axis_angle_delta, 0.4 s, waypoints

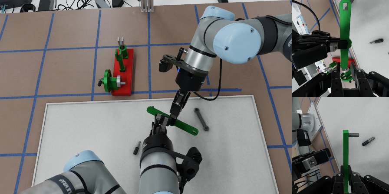R 373 -68 178, -61 35 -71, 61 -35 -71, 11. L 358 -21 206, 75 -3 -66, -61 36 -71, 25. Camera 176 -4 792, 41 2 -91, -2 -100 -4

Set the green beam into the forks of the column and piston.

right position: 0.0 0.0 0.0; gripper: 0.0
left position: 2.7 -0.2 -2.3; rotation: -0.77 0.64 0.03 0.7; gripper: 3.5
